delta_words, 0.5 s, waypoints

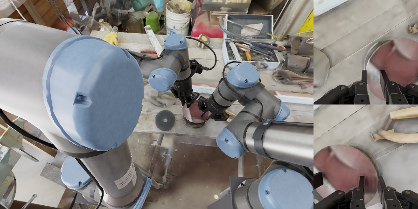R 169 705 399, -17 98 14, 78 22 -59, 21. L 90 702 461, 18 98 -13, 77 -22 -59, 21. Camera 764, -5 83 55, 100 6 0

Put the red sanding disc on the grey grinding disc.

R left 1 down 20 near 3 tipaway 0 close 1 L right 1 down 21 near 7 tipaway 0
